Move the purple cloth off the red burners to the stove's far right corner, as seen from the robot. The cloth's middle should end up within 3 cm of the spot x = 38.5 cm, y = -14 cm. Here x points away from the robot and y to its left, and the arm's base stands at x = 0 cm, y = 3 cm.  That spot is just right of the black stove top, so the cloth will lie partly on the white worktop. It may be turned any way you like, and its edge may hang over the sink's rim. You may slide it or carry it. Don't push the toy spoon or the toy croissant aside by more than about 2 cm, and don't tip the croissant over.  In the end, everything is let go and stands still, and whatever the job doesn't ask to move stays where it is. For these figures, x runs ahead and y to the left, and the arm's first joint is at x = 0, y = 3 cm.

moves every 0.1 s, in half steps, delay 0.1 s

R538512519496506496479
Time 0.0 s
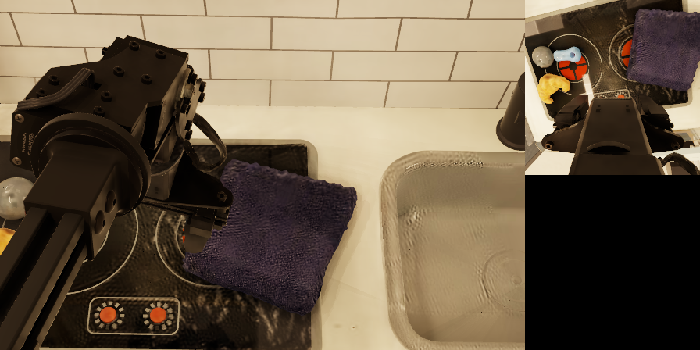C558 R481621315489599511403487520056

R574518539489514490479
R592540543486520488488
R592556539485520490500
R569560527487516491500
R548558519489514490500
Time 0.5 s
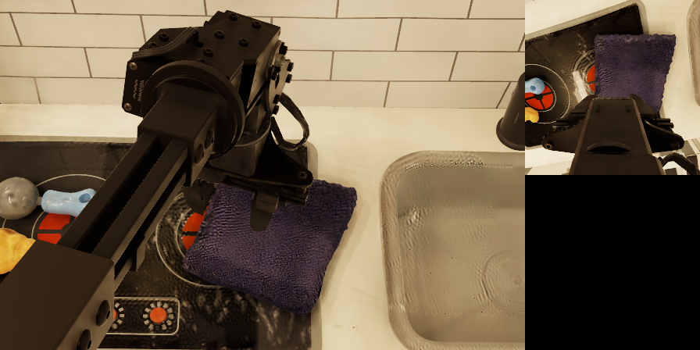C558 R496629322495600502405495530036

R525532512496510494500
R512510508
R509496504
R508494506
R508494506
R508494506
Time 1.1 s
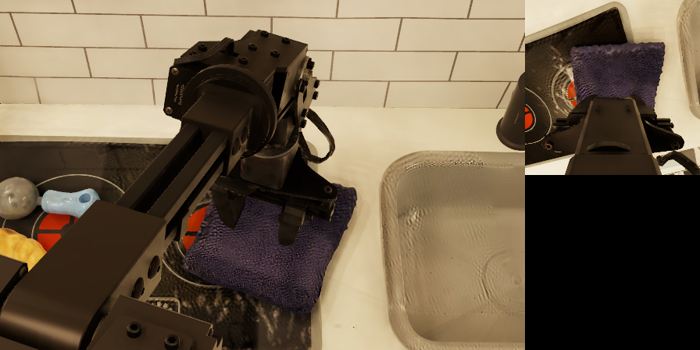C558 R500636324497600497406498534036

R505496503
R504498502
hold
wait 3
R499518502500502500500
R499538502500504500500
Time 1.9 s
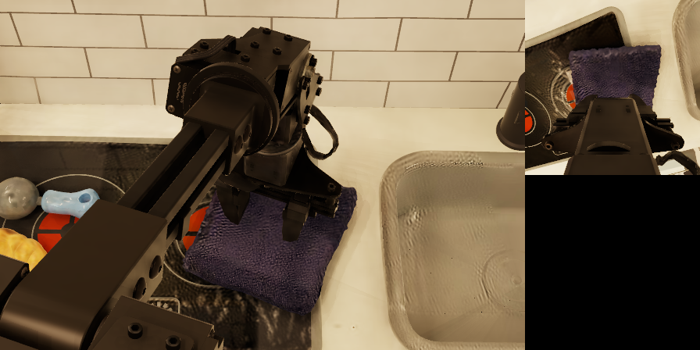C558 R501636325499600499406499535036

R498542499497504501500
R497538496
R508524506497496501500
R519516516497490501500
R538514532495482502500
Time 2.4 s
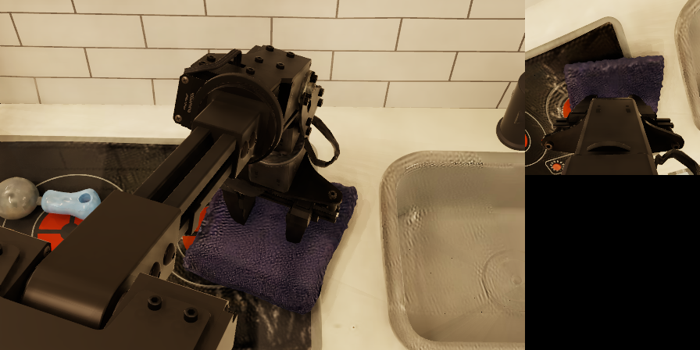C558 R502640327500600502407499537036

R553516542495476502500
R561518548495476502500
R560518545493476501500
R548518535495480502500
R539518524495486502500
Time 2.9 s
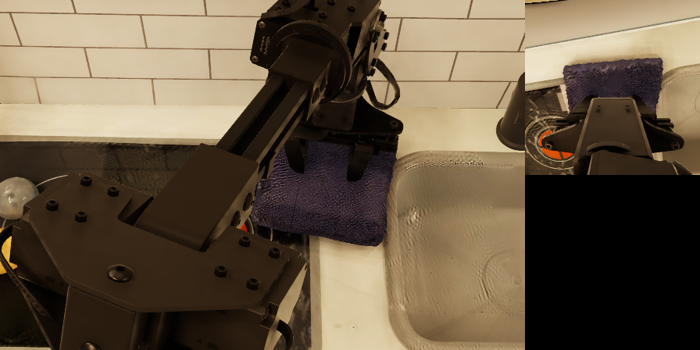C558 R514640340500600503401500516036

R521518508494492504500
R505518498495498502500
R499512493
R499510493
R499510493
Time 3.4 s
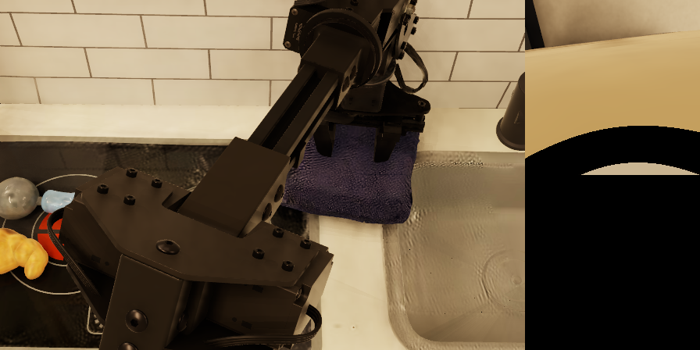C558 R518641344500600503401500513036

R499510493
R498510495
R498508495
R500506496
R500506496
R499506497
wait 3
R501470498
R501438498
R496414494503500499521
R494398490508500497521
R495420497511500496512
